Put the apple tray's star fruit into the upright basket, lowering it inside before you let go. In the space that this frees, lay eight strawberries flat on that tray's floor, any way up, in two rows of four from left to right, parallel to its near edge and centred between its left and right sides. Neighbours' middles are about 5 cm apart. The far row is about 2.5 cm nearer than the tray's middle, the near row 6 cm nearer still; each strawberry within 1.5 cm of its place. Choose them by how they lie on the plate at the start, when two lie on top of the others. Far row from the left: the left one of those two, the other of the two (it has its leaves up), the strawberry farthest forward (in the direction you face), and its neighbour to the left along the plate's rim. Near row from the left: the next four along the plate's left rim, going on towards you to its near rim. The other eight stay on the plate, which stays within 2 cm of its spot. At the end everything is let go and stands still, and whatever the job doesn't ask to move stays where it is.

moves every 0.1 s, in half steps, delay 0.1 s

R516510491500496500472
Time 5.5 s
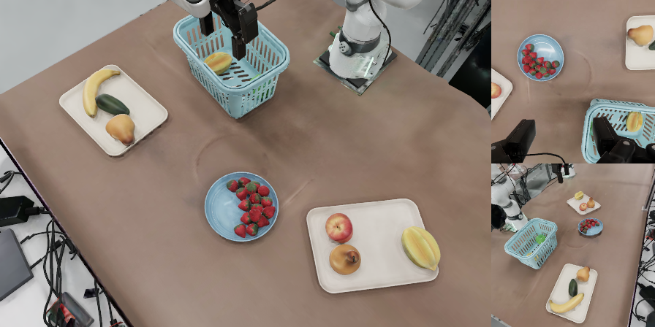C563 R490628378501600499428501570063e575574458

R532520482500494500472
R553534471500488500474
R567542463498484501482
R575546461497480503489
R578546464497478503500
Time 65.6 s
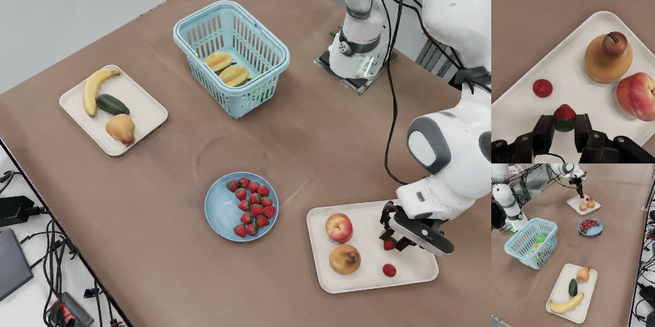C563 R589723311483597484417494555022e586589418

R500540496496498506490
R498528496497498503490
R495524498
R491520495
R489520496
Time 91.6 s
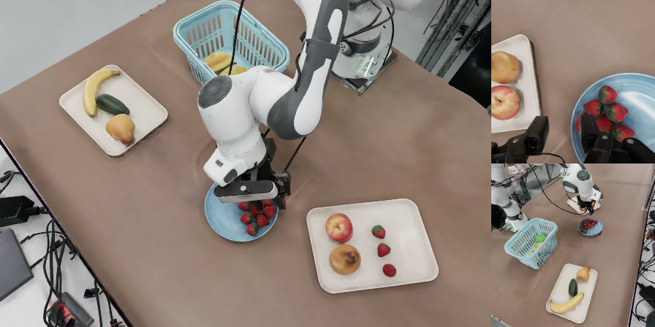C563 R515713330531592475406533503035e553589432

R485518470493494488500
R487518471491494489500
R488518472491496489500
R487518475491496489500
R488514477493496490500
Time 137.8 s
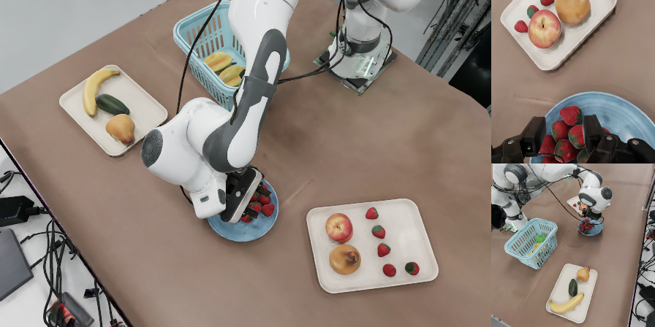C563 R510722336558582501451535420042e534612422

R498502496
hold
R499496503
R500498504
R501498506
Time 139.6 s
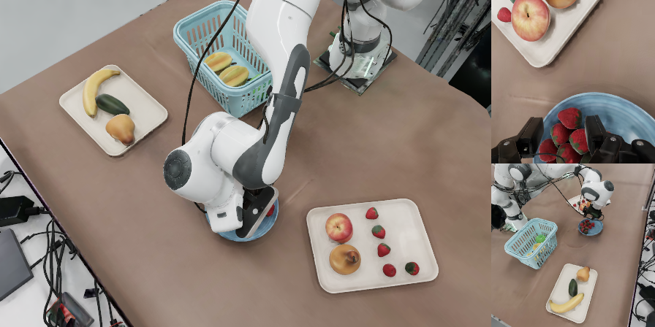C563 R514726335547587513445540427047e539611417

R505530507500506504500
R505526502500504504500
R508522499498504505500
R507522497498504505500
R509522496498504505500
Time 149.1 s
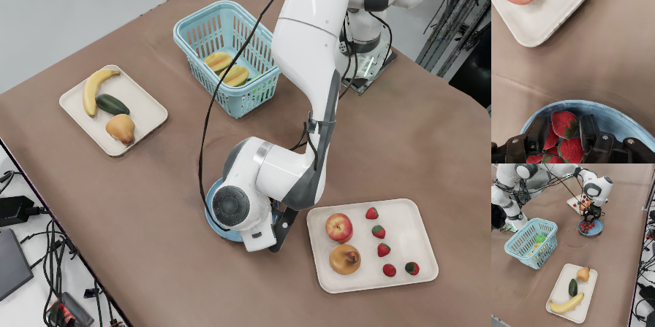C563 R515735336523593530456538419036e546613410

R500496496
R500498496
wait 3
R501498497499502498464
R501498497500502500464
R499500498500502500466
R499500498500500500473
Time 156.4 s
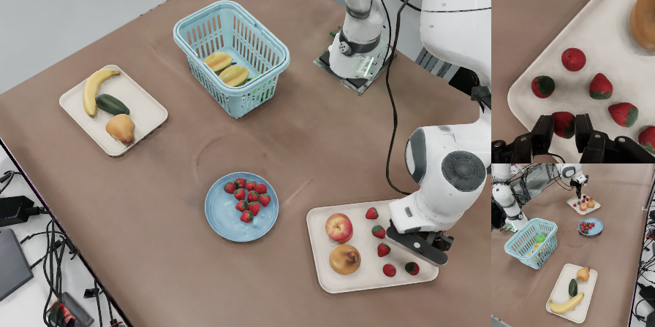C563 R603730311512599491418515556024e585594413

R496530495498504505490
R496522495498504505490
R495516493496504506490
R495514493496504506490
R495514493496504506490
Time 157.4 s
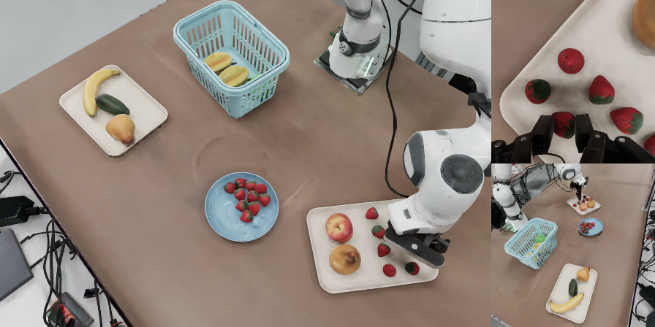C563 R603734311510599490419514557024e586595411

hold
hold
hold
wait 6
R500496500500500500516
R500496500500500500516
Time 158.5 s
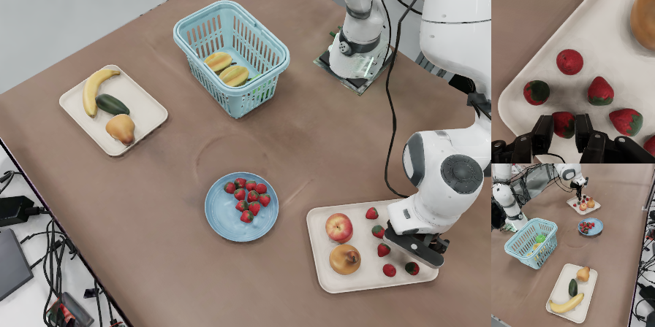C563 R602735311509599490419513557024e586595411

R500496500500500500516
R500496500500500500511
hold
hold
hold
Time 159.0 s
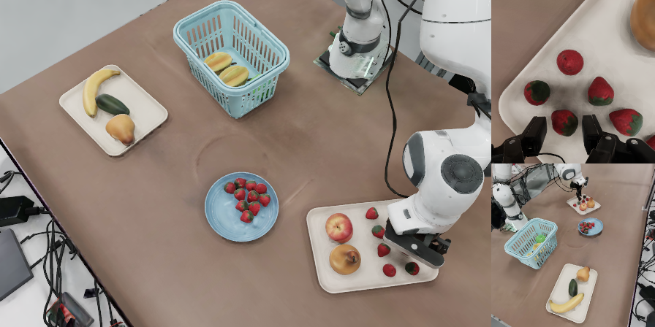C563 R602734311509599490419513557040e586595411

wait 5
R498480505
R497460508
R487436514503504501500
R477422523505506502500
R455426537508514503495
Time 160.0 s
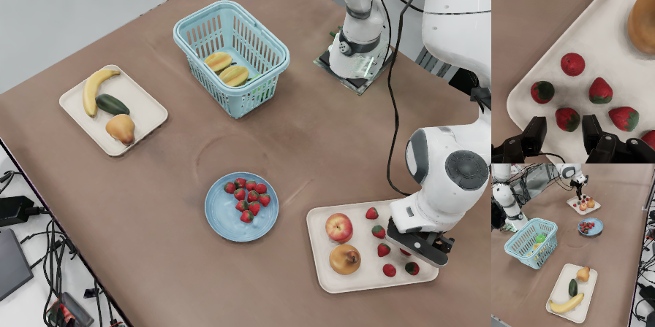C563 R602729310509599489419513558040e586593414

R435438547511522506495
R421454554512526508500
R417466555512528508500
R417474555512528508500
R419478554512530508500
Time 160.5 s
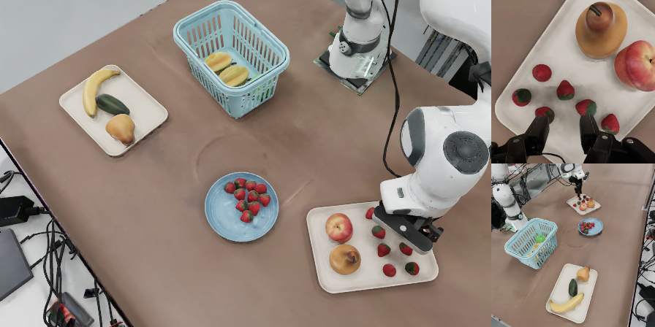C563 R590718317504600494428507569035e585587422

R419480554510530509500
R421482554510530509500
R421486554510528509500
R420488552510528509500
R417490551508528509500
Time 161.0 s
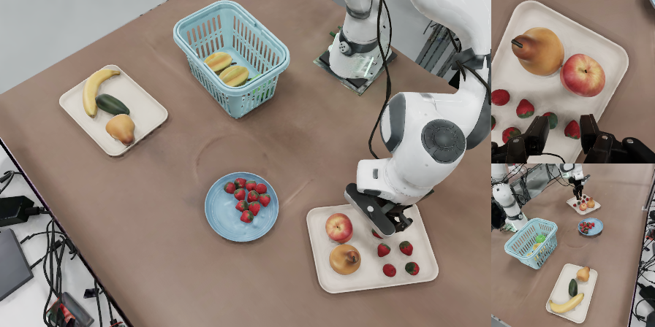C563 R574715325497600500443498582035e583584427

R417492551509530511500
R419496550509530511500
R421498549507528510500
R421500549507528510500
R421500549507528510500
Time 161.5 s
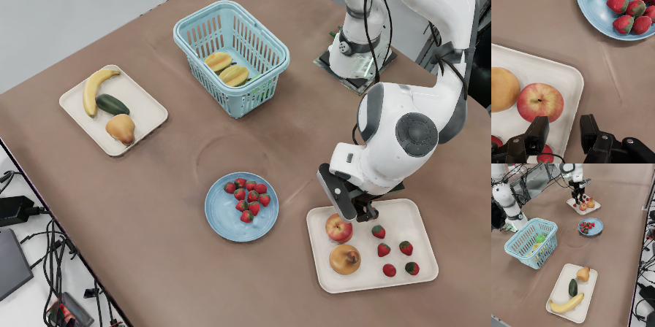C563 R557714333490599506460490591035e581582429

R419502550507528512500
R420502547506528513500
R422504546506528513500
R422506546506528513500
R422508546506528513500
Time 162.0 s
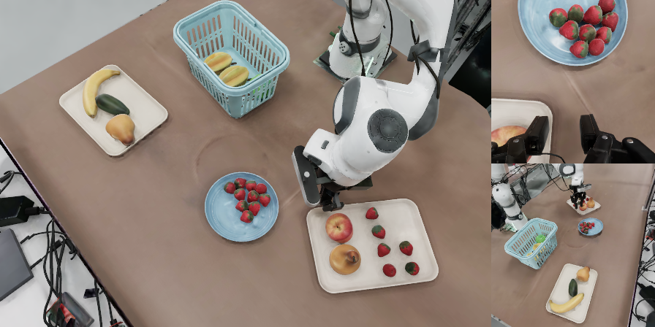C563 R540715342483598513479484596035e579582430

R423510544505528511500
R446510532503520507500
R453514527503516507500
R459516522503514507500
R462518518503514507500
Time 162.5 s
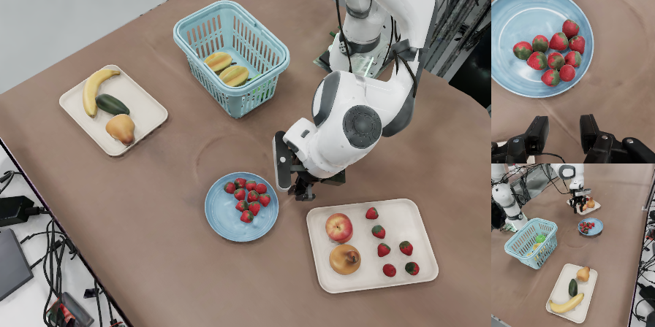C563 R528716349478596517495481598035e577582431

R465520515503512507500
R468522512502510506500
R473524509502506504500
R478522505502504504500
R479522502
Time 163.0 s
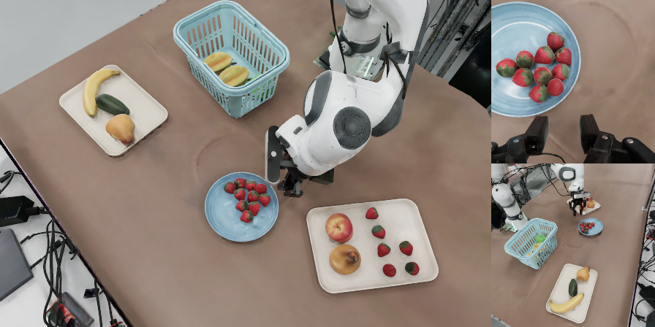C563 R522717353476595520503480598035e576582430

R480522500499504503500
R480524500
R481522497
R485520496
R491516493
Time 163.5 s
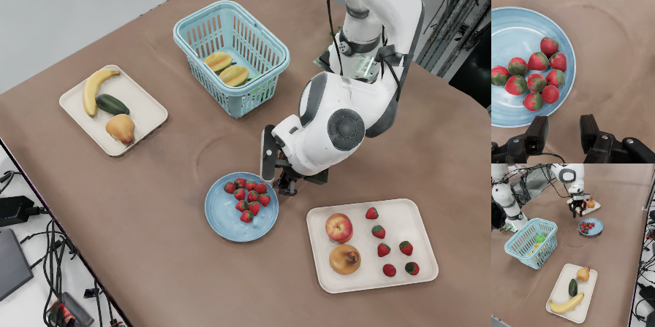C563 R520719355475594522506479598035e575583429

R494514492
R494512492
R494512492
R495512493
R496510495
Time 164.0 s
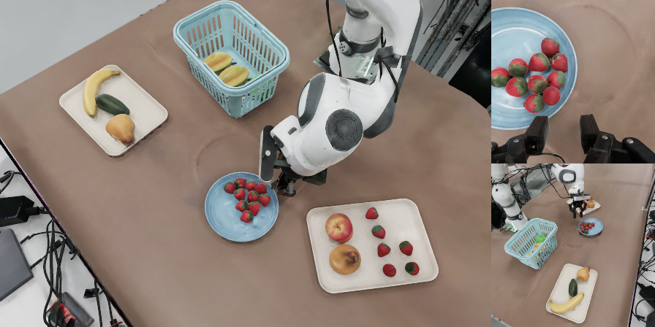C563 R519720354475594521506480598035e575583429

R497506497
hold
R498498496
R498496496
R498496496
R498496496
R499496498
hold
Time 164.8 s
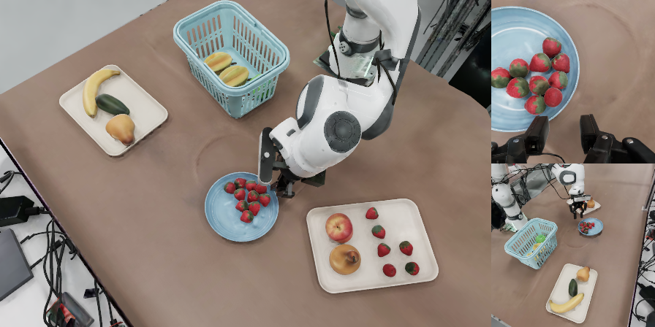C563 R519721354475595520505480598035e575584428

hold
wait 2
R497514508
R495530513
R489546515
R487560516
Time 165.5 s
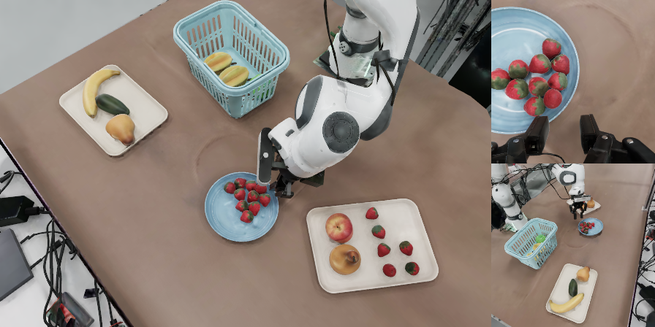C563 R518722354475594521505480598035e574584427

R489560515
R490556513
R493544509
R495536509
R499524507
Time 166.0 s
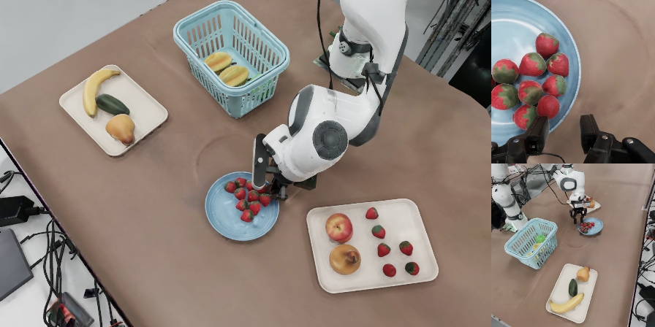C563 R516731356475594521505479598035e573588423

R501516506
R503512507
R503510507
R503510507
R503510507
R503510503
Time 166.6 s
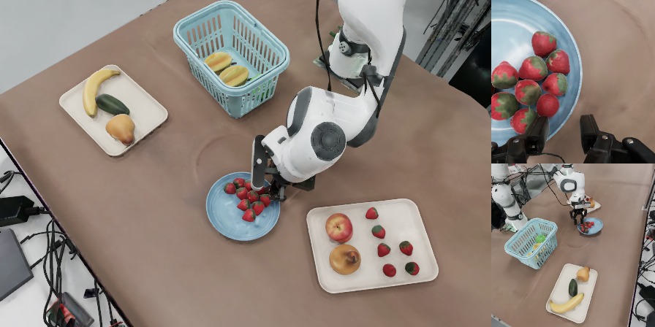C563 R515732356475594521505480598035e572588422

R503508497
R502504488
R502502480
R502502473
R502502469
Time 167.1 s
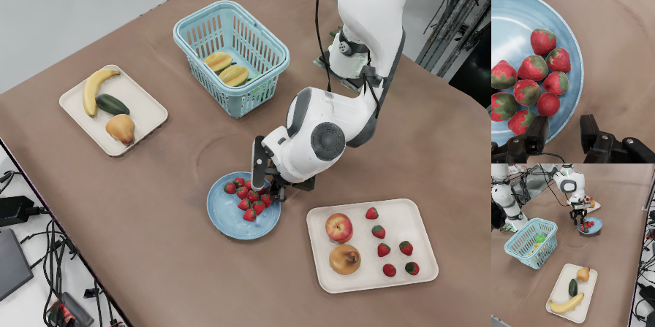C563 R515733356475595520505480598035e572589421

R505502472
R507502475
R508500479
R507496482
R510480483
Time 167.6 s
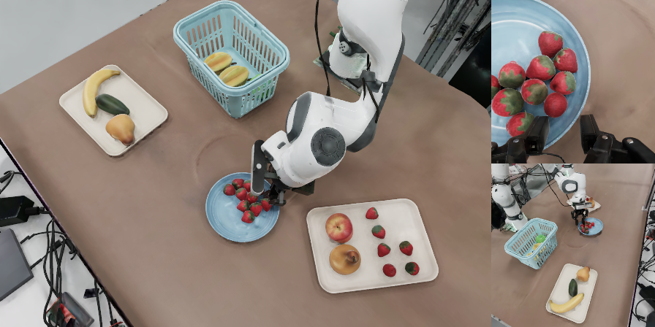C563 R515734354474594520504480598035e572590420

R514464483
R515448480499506494505
R517432478499508487505
R512436471493514475500
R506446467491518465500
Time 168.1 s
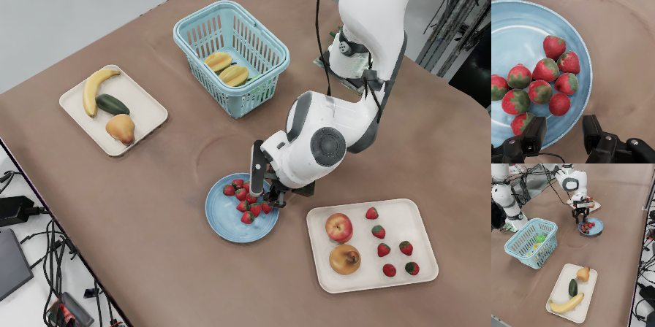C563 R515730351476595520506481598040e572589420

R496460465490522456500
R491470463489524455500
R490478456490524452500
R495486452491522454500
R501492456493514464500
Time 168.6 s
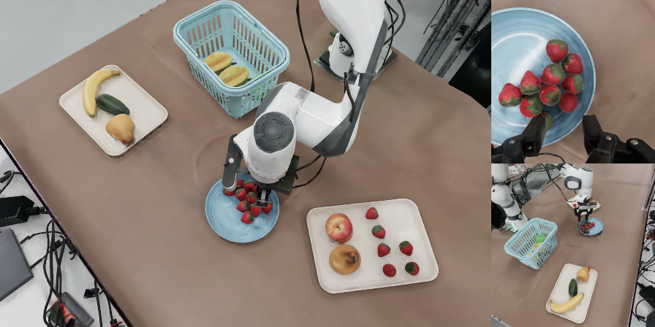C563 R511724348502599514516486598040e565590422

R504494455495512467500
R512494456497512468500
R512490456497512468500
R510488457496510471500
R507488460495508474500
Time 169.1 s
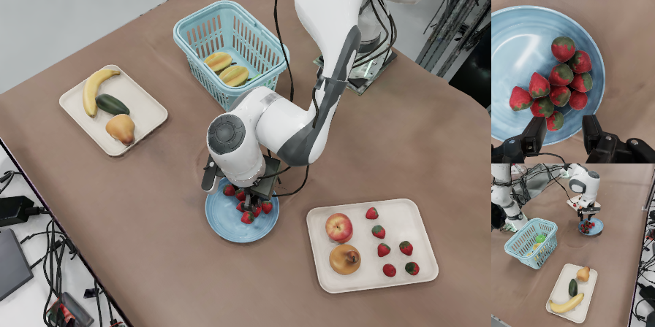C563 R509724344519597511522485596040e558595419

R507486460494508472500
R509486461496510471500
R511486465497508477500
R513488468497504484500
R516488471497502488500
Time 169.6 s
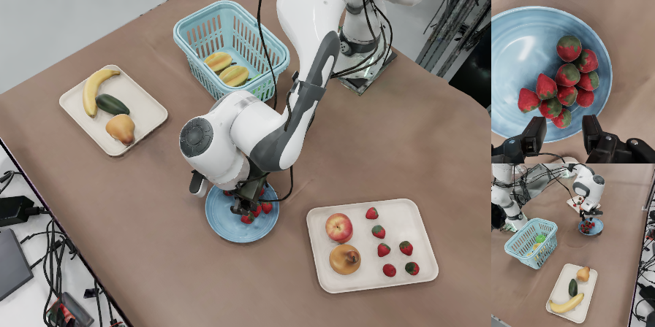C563 R507724341530595509526483595040e553599417

R521486473497500488500
R523484477498500490500
R521484478496500491500
R514488483497500493500
R509492490
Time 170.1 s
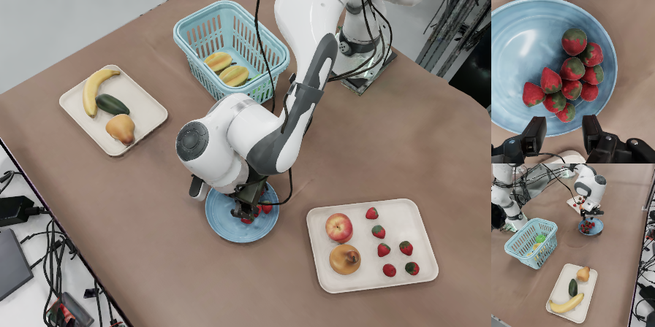C563 R509722339533594508525483595040e552601416

R503498497
hold
hold
hold
hold
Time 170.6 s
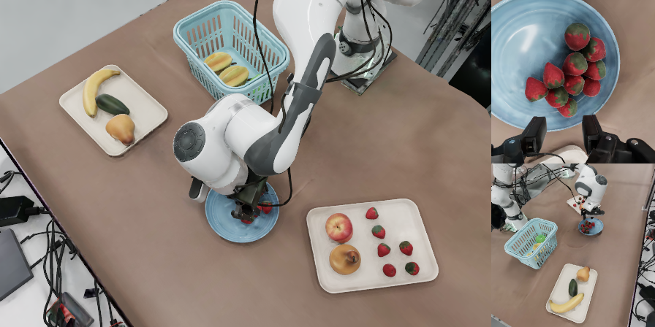C563 R509722338535593507525483595040e552601416

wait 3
R508516499498492505500
R514532498498482510500
R520548500498482510500
R518558506500486511500
R512554512500492511500
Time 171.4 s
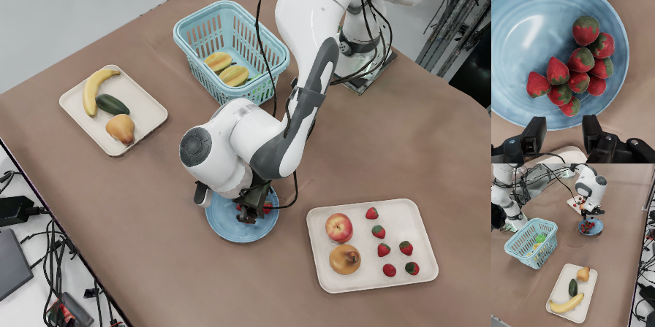C563 R512725336535593507520485597040e552602415

R506546513501494508500
R502536514501496508500
R499528513501496508500
R500526511501498508500
R499520509501498508500
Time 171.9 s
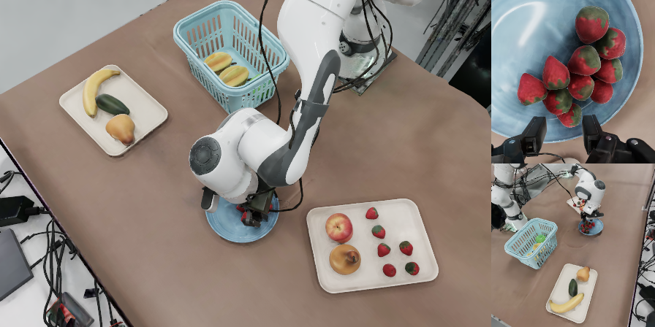C563 R514732337534594508518485597040e552604414

R501520508499498509500
R501522508499498509500
R502524510501498506500
R502520510501498506500
R499514509501498506500
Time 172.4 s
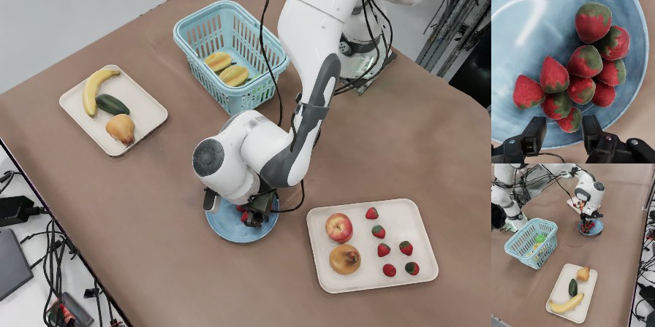C563 R515735338534594508518485597040e552604413

R499510507501498506500
R498508505499498507500
R498508505499498507500
R498508505501498506500
R501504508501498506500
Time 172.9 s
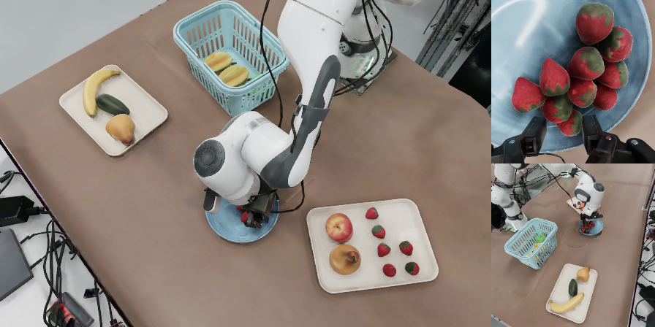C563 R515736338533594508518485597040e552604413

R499500507
R499498509
R499496509
R499496509
R501496506
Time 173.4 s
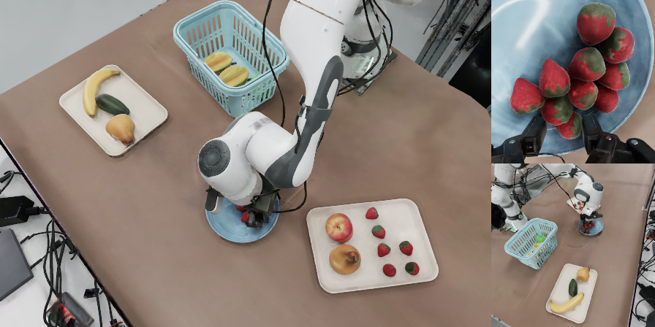C563 R515737338531595508517486598040e553604413

R500496504
hold
hold
hold
hold
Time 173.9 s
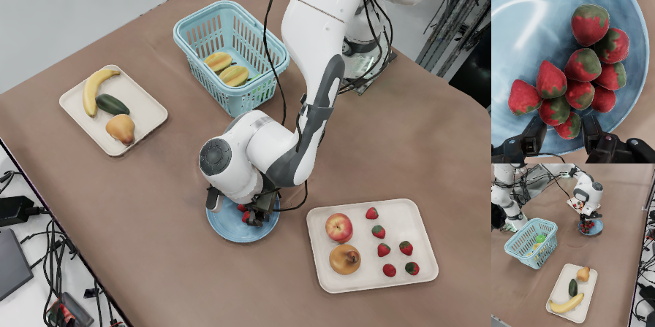C563 R515736339530595509517486598040e553603413

hold
R499500498502500499460
R499500498502500499460
R499500498502500499462
R499500498500500500470
R499500498500500500472
